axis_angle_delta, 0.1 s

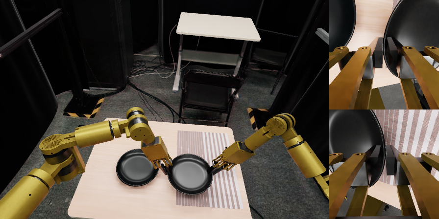R 503 -167 92, 3 41 -91, 11 -91 -41, 8. L 485 38 90, 3 -34 -94, 12 -93 34, 7. Camera -26 43 942, 74 3 -68, 8 -100 4

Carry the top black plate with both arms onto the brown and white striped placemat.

right position: 0.0 -1.4 -0.4; rotation: -0.05 0.13 0.99 0.8; gripper: 0.0
left position: -0.5 -1.5 -0.3; rotation: 0.01 -0.01 1.00 0.8; gripper: 0.0
